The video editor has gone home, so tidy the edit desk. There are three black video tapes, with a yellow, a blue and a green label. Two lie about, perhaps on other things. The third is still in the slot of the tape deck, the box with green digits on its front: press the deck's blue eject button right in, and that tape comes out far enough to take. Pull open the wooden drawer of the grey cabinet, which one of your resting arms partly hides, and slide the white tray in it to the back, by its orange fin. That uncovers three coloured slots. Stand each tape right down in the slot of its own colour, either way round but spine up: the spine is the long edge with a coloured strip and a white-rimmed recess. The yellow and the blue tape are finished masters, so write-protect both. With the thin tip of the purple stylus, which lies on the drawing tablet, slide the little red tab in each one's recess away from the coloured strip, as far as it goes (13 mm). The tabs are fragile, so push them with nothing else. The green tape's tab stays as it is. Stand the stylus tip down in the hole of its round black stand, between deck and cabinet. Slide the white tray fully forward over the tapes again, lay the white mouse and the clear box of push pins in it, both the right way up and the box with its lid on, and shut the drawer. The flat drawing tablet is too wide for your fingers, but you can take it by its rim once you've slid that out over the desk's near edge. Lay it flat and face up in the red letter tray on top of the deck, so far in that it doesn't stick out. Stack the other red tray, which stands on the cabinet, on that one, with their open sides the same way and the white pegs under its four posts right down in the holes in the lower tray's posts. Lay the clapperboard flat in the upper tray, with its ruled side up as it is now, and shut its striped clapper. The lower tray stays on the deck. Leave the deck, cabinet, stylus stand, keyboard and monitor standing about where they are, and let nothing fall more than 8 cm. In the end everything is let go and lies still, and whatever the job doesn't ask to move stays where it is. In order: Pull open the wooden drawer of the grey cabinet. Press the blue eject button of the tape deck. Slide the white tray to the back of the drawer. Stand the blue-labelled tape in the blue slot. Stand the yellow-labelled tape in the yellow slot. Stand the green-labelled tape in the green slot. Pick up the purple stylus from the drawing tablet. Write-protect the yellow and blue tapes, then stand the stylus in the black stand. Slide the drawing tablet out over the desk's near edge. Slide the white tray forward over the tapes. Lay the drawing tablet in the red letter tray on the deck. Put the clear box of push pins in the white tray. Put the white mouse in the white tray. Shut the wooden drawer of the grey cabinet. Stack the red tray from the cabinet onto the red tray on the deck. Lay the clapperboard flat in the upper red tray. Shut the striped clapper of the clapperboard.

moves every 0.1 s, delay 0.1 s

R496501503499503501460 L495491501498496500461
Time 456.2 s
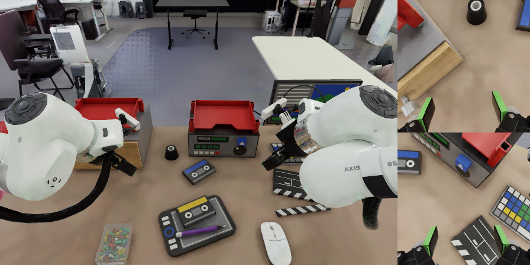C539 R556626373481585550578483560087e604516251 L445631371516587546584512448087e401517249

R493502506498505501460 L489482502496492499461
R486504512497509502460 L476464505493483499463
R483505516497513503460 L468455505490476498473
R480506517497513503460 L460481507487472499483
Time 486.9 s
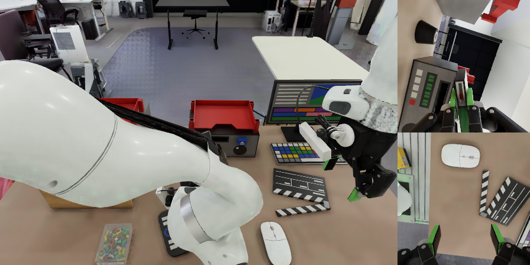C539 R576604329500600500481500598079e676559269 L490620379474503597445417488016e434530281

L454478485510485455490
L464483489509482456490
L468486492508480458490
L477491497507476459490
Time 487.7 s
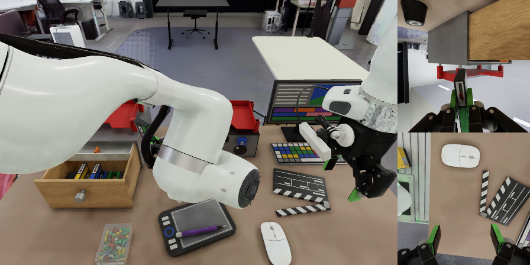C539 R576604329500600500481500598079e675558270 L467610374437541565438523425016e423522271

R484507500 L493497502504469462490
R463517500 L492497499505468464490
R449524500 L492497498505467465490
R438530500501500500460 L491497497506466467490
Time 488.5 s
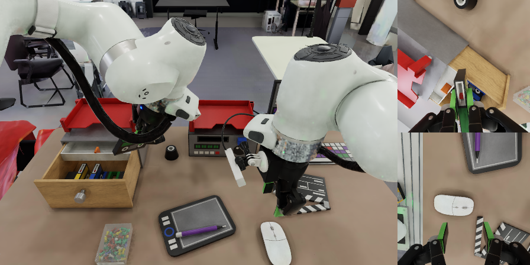C539 R536622329500600500481500598049e649542290 L458607372464591521567541438016e412519264

R436530501500500500481 L487495490507460472490
R440528501499501500490 L484495490506463474490
R442526502 L481496490506466476490
R460518502 L466501493504478485490
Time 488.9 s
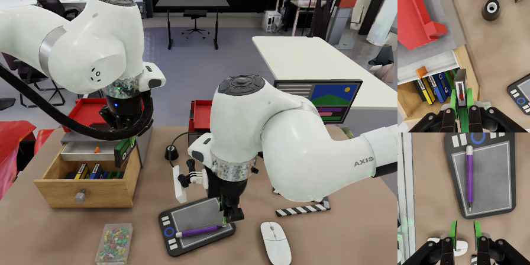C539 R511634329500600500481500598029e625534299 L451605369491598516599511491016e406517253

R475512503 L453504496502490492490
R492505502 L459505499501496497490
R498503502 L472503500
L491501499
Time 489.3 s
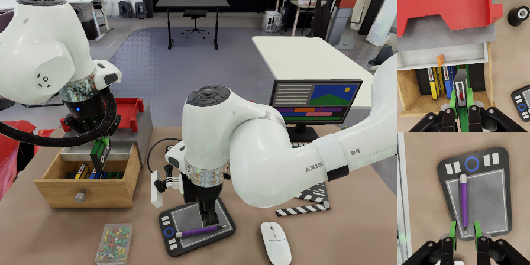C539 R505637329500600500482500598029e615534302 L435607368496598517600504501016e401517245

L497499500
hold
hold
hold
hold
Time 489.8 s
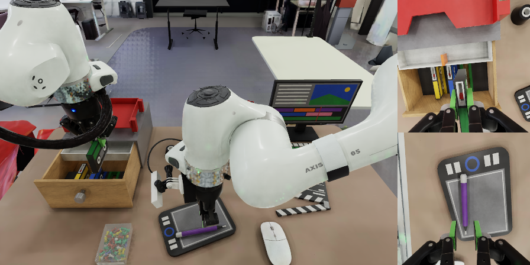C539 R505637329500600500482500598029e615534301 L434607368496598518600504501016e401517244

hold
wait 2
L500507500499500499490
L501515500
L501530501
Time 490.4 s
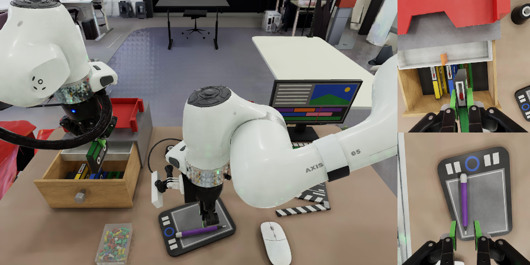C539 R505637329500600500482500598029e615534301 L434609368496598517600504501016e401517245

L501539502
L500543501
L500541502
L500527501
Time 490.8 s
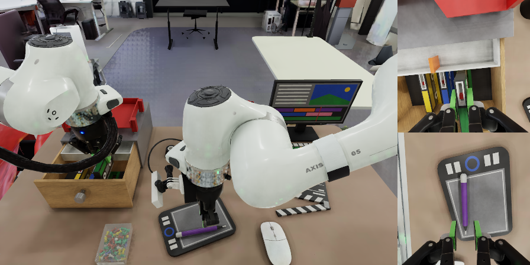C539 R505637329500600500482500598029e615534301 L434626367497599517600503500016e403517250

L500516501
L499507501
L499509501
L500511501
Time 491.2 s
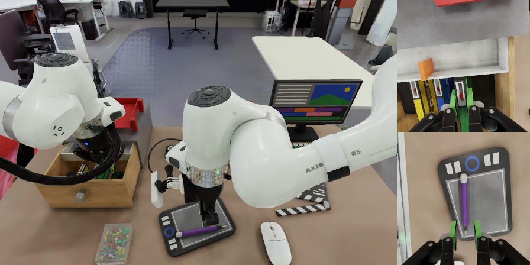C539 R505637329500600500482500598029e615534301 L434631367497599517600503500016e403517253

L500510501
L499510501
L499511501
L500513500
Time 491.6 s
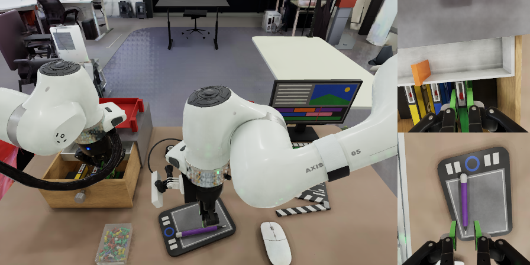C539 R505637329500600500482500598029e615534301 L434635367497599517600503500016e404517256

L500512500
L500507500
L500503501
hold
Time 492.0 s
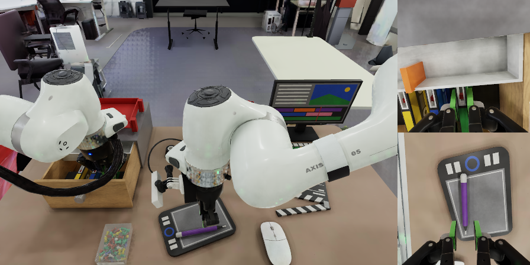C539 R505637329500600500482500598029e615534301 L434638367497598517600503500016e404517257

hold
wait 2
R500506500 L500501500500500500514
R500511500 L500500500500500500511
R498523500501499500500 L500492500500500500511
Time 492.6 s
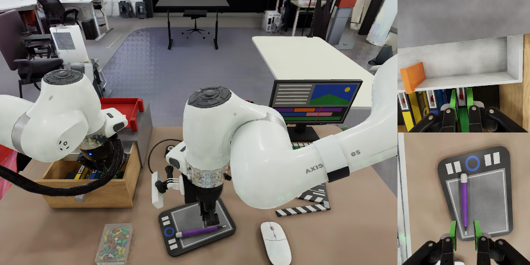C539 R505639329500600499482501598029e614534302 L435638367497598517600503500023e404517257

R497530500 L499484500
R497527499 L500464499
R498518500 L501450497499501499500
R499507502500500500470 L514446496498501491500
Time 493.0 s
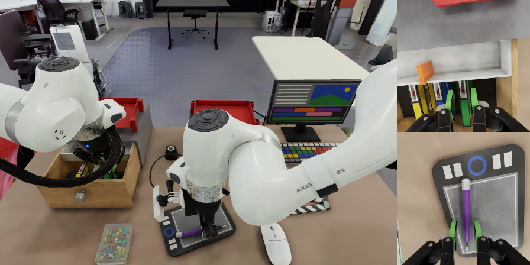C539 R505649329500600500481500598029e611535303 L435625368497598518600503500027e403517252

R499504501500500500470 L524452494496502484500
R499501500500500500473 L538462494494503474500
R499501500500500500482 L547464493493503469500
R499501500500500500489 L552467493494503466500
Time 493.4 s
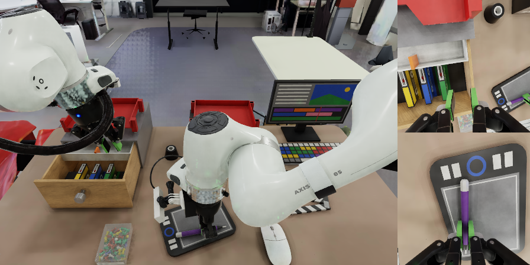C539 R505649329500600500481500598010e611535304 L449607366530595510595470499027e399517247

R499501500500500500489 L550468493494503467500
R499490500500500500489 L541472495495503473500
R499480500 L533477496496503478500
R496462508499501505490 L522485498498502485500
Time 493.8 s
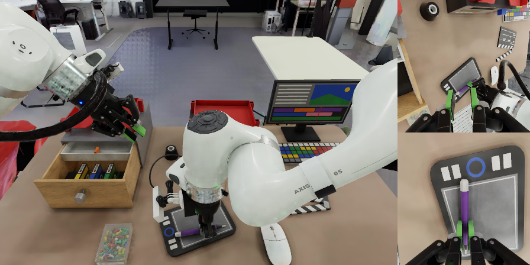C539 R504646329499600500481500598010e613535303 L467595364564577502577436501027e396517249

R493452516499502510490 L514491498499501490500
R485452533497504521490 L505495499499500496500
R477458542496506529490 L503497499
R473463549496507533490
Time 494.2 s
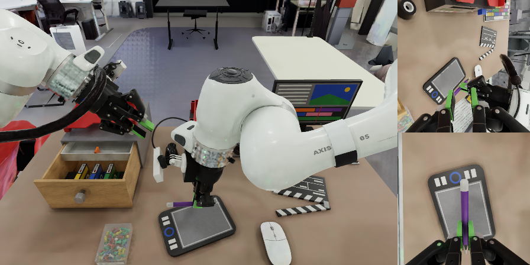C539 R497626342471596498488498599010e623537303 L470593363570571501571430501027e396517250

R474463547497506531490
R474466540497505526490
R478471535497505523490
R485481522498503515490
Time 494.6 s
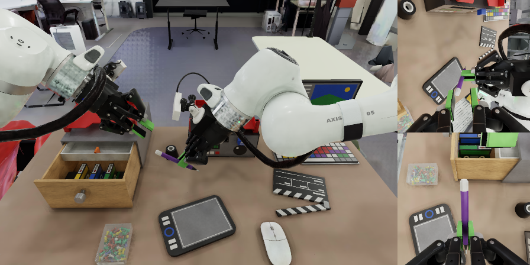C539 R487612360435576499498499600010e634549311 L470593363570571501571430501027e396517250

R491488513499502509490
R496494505500500503490
R498496503
hold
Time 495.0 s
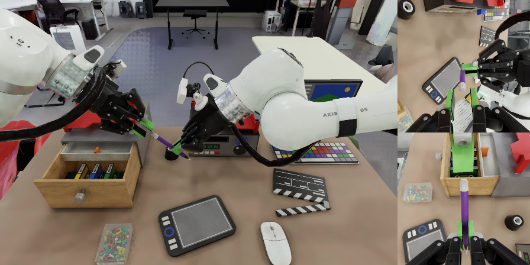C539 R485609364429571500499499600010e635553314 L470593363570571501571430501027e396517250

hold
hold
L504504499
L508509500
L516518501
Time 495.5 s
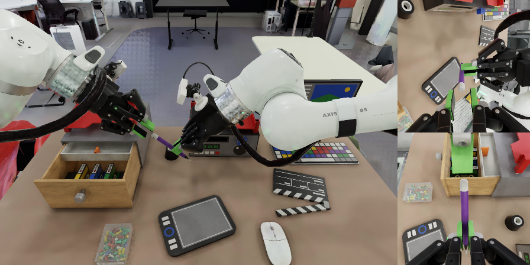C539 R485609364429571500499499600010e635553314 L472594363571571500571429501027e397517251

L521523502
L519519502
L512513502
L504505502501500500472
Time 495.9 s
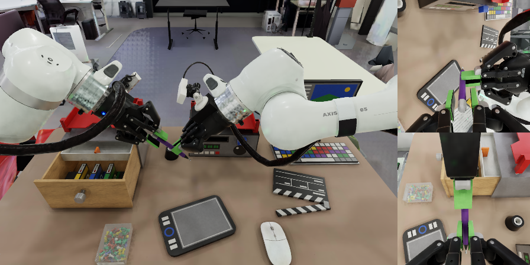C539 R485609364429571500499500600010e635553314 L479602363570571500571430501027e399517254

L501503501501500500472
L500501501500500500476
L500500500500500500485
L499501500500500501488
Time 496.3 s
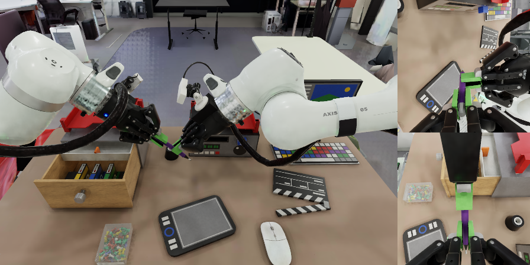C539 R485609364429571500499500600010e635553314 L479602363571571500571429500011e399517255

L499501500500500501488
R500500500500500500525 L499501500500500501488
R500500500500500500525
R510490500500500500525
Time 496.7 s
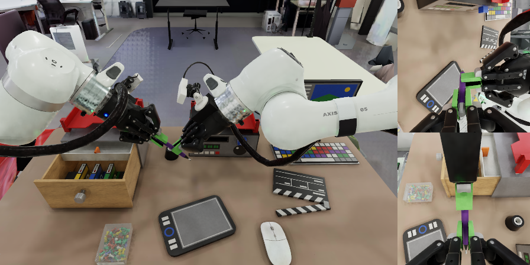C539 R485609364429571500499500600012e637553313 L479602363570571500571430500011e399517255

R519480500500500500523
R525487498497507495540 L498498501501503501490
R521500495494514491540 L494498501502506502490
R507520492492522486540 L482496501505514505490
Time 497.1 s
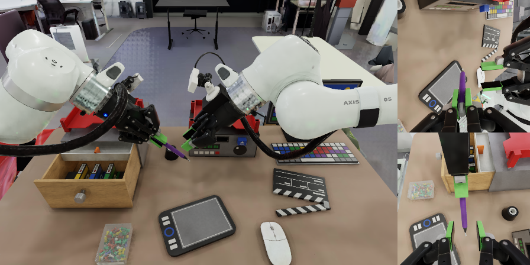C539 R493605363434575503509504599047e637547307 L478602363569573499573431496011e399517255

R499530492490526484532 L474496501508519508490
R496538494490527483524 L466493502509524510490
R495536495490528484515 L464493502511528512490
R497535497490528483506 L461493502511529513490
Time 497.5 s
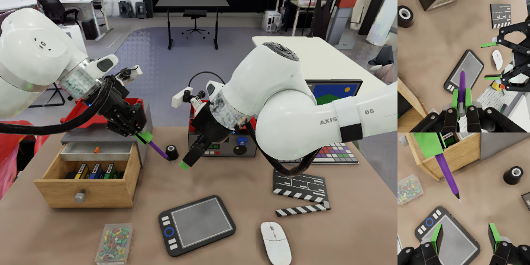C539 R493619360457589511549513586080e620532297 L464600364555583489574445460011e400517257

R497535496490527482500 L461493502511529512490
R496534496490527483500 L461493501511529512490
R497535497490527483500 L460494503511529512490
R498532498491524485500 L462493502511529513490
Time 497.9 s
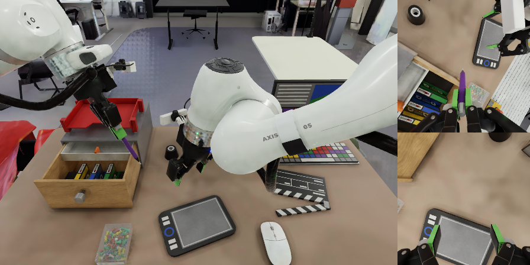C539 R493634356485599508582508557079e600529295 L448598365533593485555468423011e399517258

R497527499492520487500 L461493501511529512490
R498517502495514492500 L461492501512529512490
R499509502498509494500 L461493500512528512490
R499502502500504498500 L467500501510524511490
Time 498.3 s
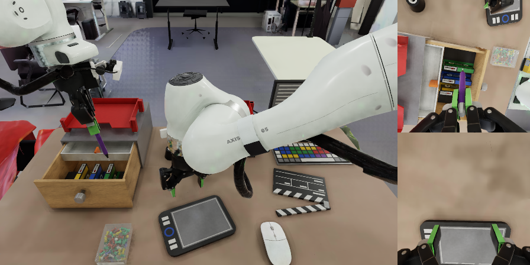C539 R492642355499600500593501537079e592534301 L431594366509599493520491402011e398517255

L473507501509521509490
R500499503 L484522501505513505490
R500500502 L493532499502505502490
L498530500
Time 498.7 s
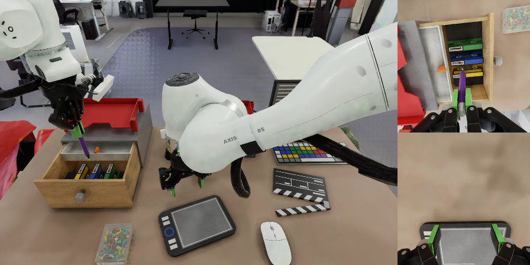C539 R492642355500600500593500536079e591535301 L423602366500600499501499400011e396517251

L500520502
L500507500
L499502500
hold
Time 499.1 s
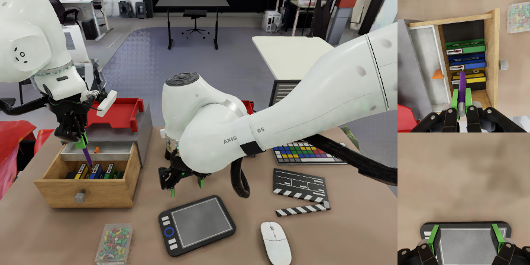C539 R492643355500600500593500536079e591535301 L423607367500600500501500400011e396517252

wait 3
L501502501
L501503501
L501506501
L501508501
L501509500
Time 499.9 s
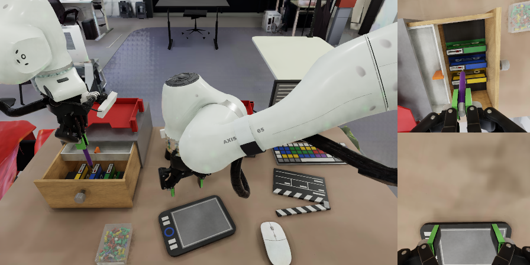C539 R492643355500600500593500536079e591535301 L423609367500600500500500400011e396517252

L501508500
L501506500
L501503501
L501502501
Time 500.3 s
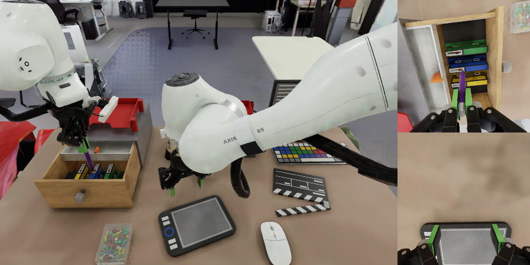C539 R492643355500600500593500536079e591535301 L423611367500600500500500400011e396517253

L501501504
L500501506
L501500508
L501500506
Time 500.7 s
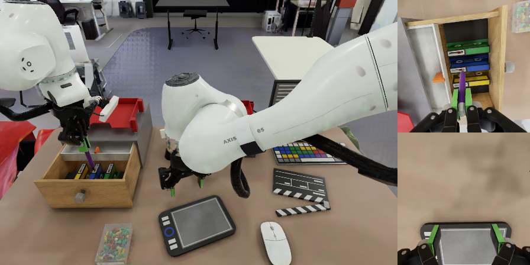C539 R492642355500600500593500536079e591535301 L423612368499600500500500400011e397517254

L501500506
L501500507
L501500508
L501500506
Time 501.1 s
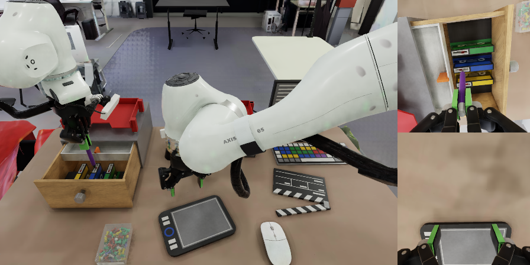C539 R492642355500600500593500536079e591535301 L423611371499600500500500400011e398517256

L501500503
hold
hold
hold
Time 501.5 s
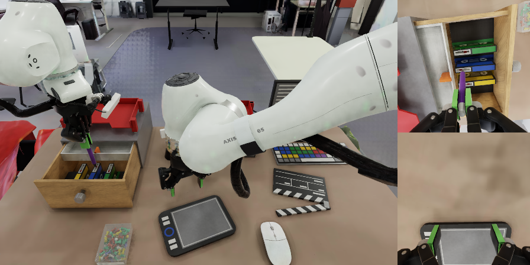C539 R492642355500600500593500536079e591535301 L423611371500600500500500400011e398517257

L501499498
L501499495
L500499493
L500496495
L500494498
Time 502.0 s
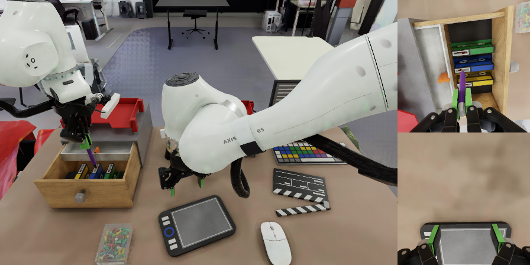C539 R492642355500600500593500536079e591535301 L423611370500600500500500400011e398517256

L500493499
L500495498
L499495498
L499494498
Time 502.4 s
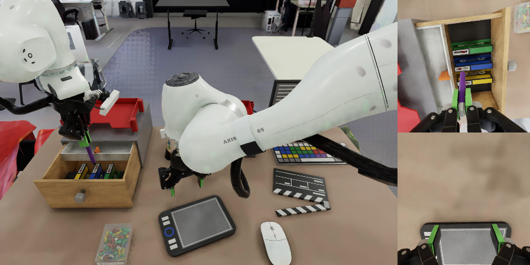C539 R492642355500600500593500536079e591535301 L424609370500600500500500400011e397517255

L499492498
L500495498
L500498498
hold
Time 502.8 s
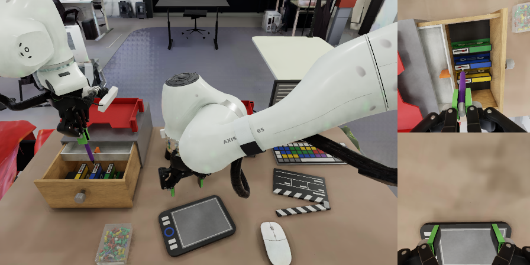C539 R492642355500600500593500536079e591535301 L424606370500600500500500400011e397517255

hold
hold
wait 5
L495500499
L490500497
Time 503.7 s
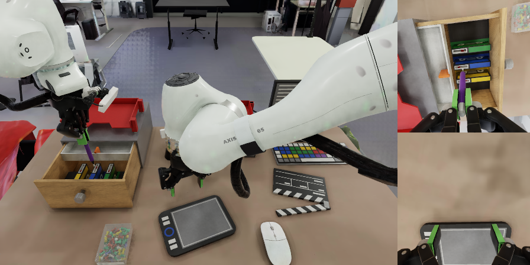C539 R492642355500600500593500536079e591535301 L423607370500600500501500400011e397517254

L481501494
L474502493
L478502494
L486502497
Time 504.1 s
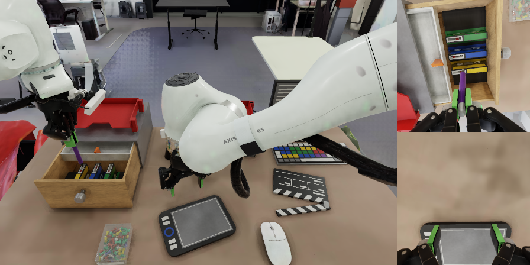C539 R492642355500600500593500536079e591535301 L414607367500600500501500400011e395517251

L497501499
hold
hold
hold
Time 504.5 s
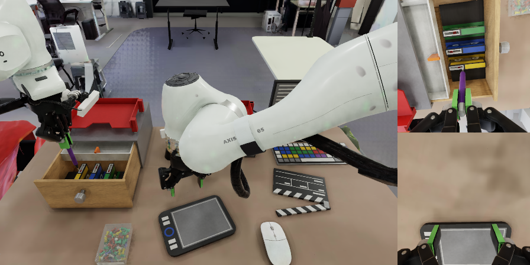C539 R492642355500600500593500536079e591535301 L413607367500600500500500400011e394517250

L500502502
L500503503
L500506503
L501508502
L501508501
L501508501
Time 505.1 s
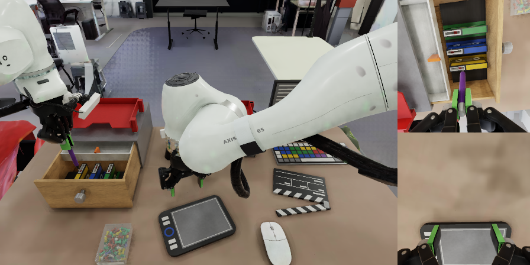C539 R492642355500600500593500536079e591535301 L413610367499600500500500400011e395517251

L500506501
L501504501
hold
L501500504
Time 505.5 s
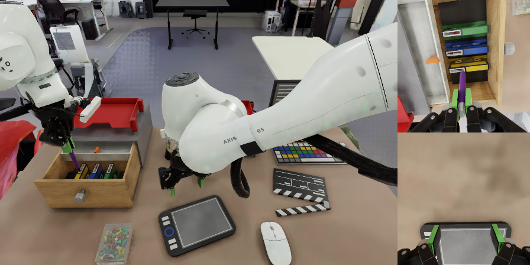C539 R492642355500600500593500536079e591535301 L413611367499600500500500400011e395517252

L500500507
L500501509
L501501509
L501500509
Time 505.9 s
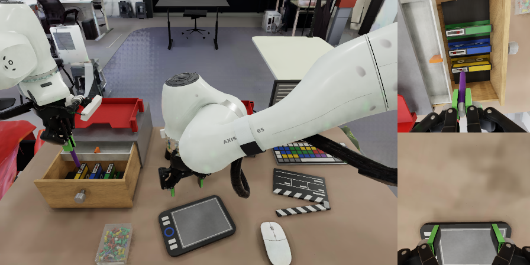C539 R492642355500600500593500536079e591535301 L413612370499600500500500400011e396517254

L501499509
L501500506
L501500503
hold
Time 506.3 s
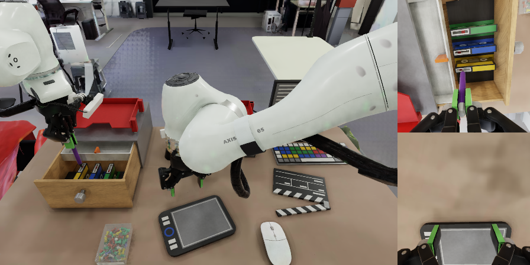C539 R492642355500600500593500536079e591535301 L413612371499600500500500400011e396517255

hold
L501499498
L501499495
L501499495
L500496497
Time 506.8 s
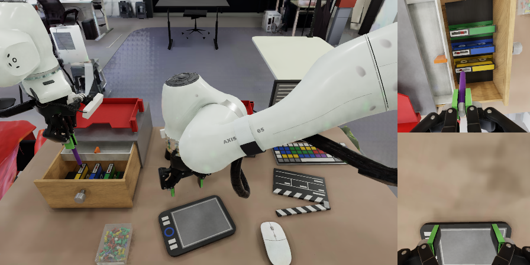C539 R492642355500600500593500536079e591535301 L413611370500600500500500400011e396517255

L500494500
L500492499
L500495498
L500495498
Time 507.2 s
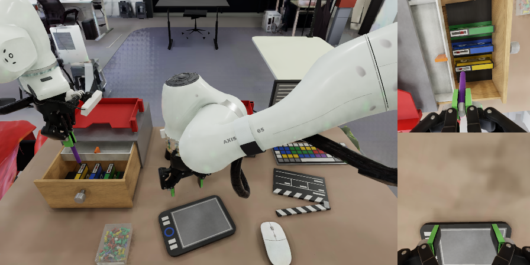C539 R492642355500600500593500536079e591535301 L413609371500600500500500400011e396517254

L499494499
L499492499
L500494498
L500498498
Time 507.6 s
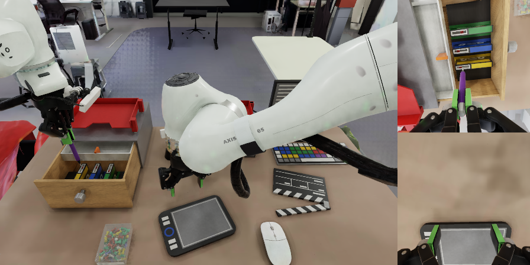C539 R492642355500600500593500536079e591535301 L413606371500600500500500400011e396517253

hold
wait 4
R500507500 L500487500
R500515500 L500473500
R499525500 L511463506
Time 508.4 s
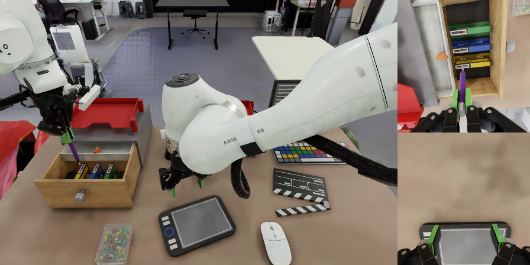C539 R492645355500600500593500536079e590536302 L413601370500600500500500400011e396517254

R498529500 L523464512
R500522497 L545482523
R501512495 L556497531
R501503484 L560505534
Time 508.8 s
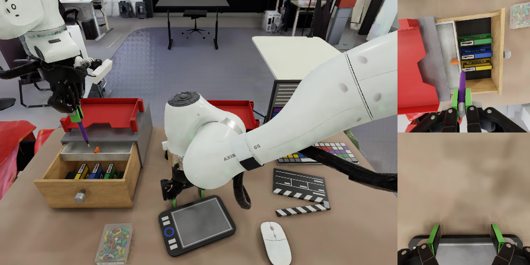C539 R493654353500600500593500536079e589537303 L429592378499600500500500400011e401518261

R501500475500501499500 L558501534
R501500464500502500500 L557497532
R500499463 L558499531
R501501462500502501500 L558504532
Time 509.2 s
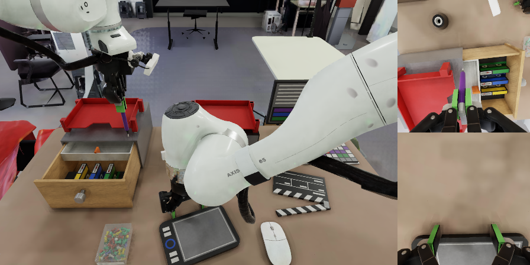C539 R493654341500600500594500535079e589533298 L454593391500600501500501400011e413523277

R501500463500503500500 L557507531
R501499470 L548521527
R502499475 L540534522
R504500482 L521544513
